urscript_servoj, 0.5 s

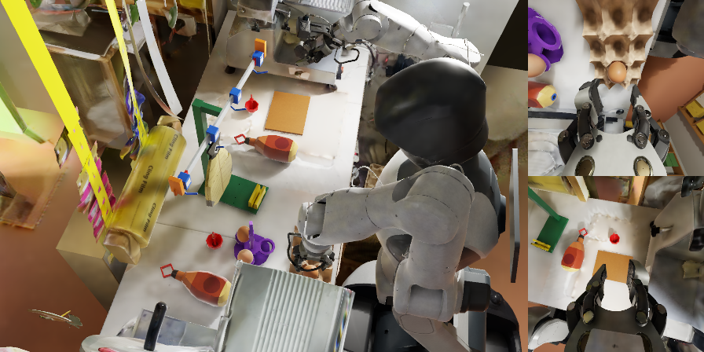R joints 33 11 -1 -110 4 -5 63, 432 -457 232, 74 19 -65, 25 -97 0, 37. L joints 89 94 -109 -135 -31 -32 -14, 247 153 100, 1 0 -100, -99 -12 -1, 51. Camera 239 700 1335, 14 -53 -84, -97 -26 1
servoj([0.5688, 0.1996, -0.0148, -1.9174, 0.0785, -0.0888, 1.0992]) # right
rq_move(176) # right
servoj([1.5517, 1.6458, -1.9090, -2.3552, -0.5349, -0.5538, -0.2475]) # left
rq_move(146) # left

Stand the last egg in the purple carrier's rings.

rq_move(174) # right
servoj([1.6644, 1.6795, -1.9074, -2.3632, -0.5076, -0.4488, -0.1885]) # left
rq_move(145) # left
